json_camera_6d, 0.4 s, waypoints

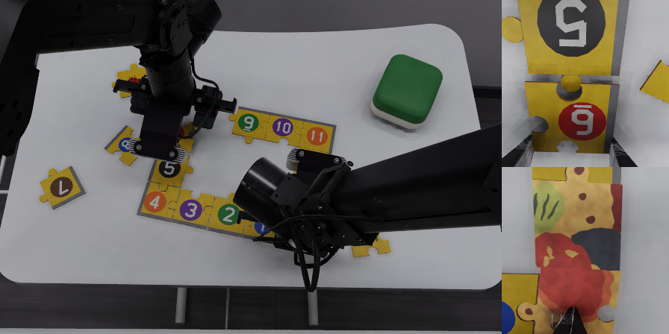R 70 90 727, 2 15 99, 98 20 -4, 0. L -107 -70 792, -1 40 92, -98 -20 7, 50. Camera 711, 2 -42 -91
{"right": {"position": [0.070, 0.090, 0.727], "rotation": [0.203, -0.969, 0.139, 0.979, 0.198, -0.045], "gripper": 0.000}, "left": {"position": [-0.107, -0.070, 0.792], "rotation": [-0.217, 0.895, -0.390, -0.976, -0.205, 0.073], "gripper": 0.050}}

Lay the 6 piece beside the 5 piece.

{"right": {"position": [0.077, 0.100, 0.733], "rotation": [0.208, -0.963, 0.170, 0.977, 0.199, -0.070], "gripper": 0.000}, "left": {"position": [-0.108, -0.066, 0.798], "rotation": [-0.207, 0.896, -0.392, -0.978, -0.195, 0.070], "gripper": 0.040}}
